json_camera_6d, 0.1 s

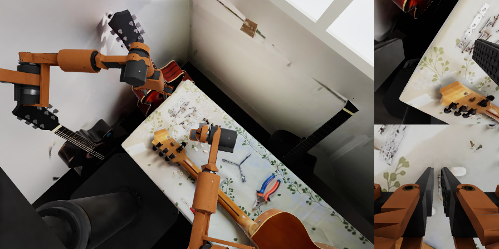R 56 57 977, 3 9 100, 99 14 -4, 9. L -123 -115 910, 0 23 97, 98 18 -4, 72. Camera 979, 0 -24 -97
{"right": {"position": [0.056, 0.057, 0.977], "rotation": [0.141, -0.986, 0.089, 0.990, 0.138, -0.039], "gripper": 0.009}, "left": {"position": [-0.123, -0.115, 0.910], "rotation": [0.183, -0.956, 0.231, 0.983, 0.179, -0.039], "gripper": 0.072}}

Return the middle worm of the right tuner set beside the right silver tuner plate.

{"right": {"position": [0.056, 0.057, 0.977], "rotation": [0.140, -0.986, 0.089, 0.990, 0.137, -0.040], "gripper": 0.000}, "left": {"position": [-0.125, -0.117, 0.912], "rotation": [0.182, -0.956, 0.232, 0.983, 0.179, -0.034], "gripper": 0.073}}
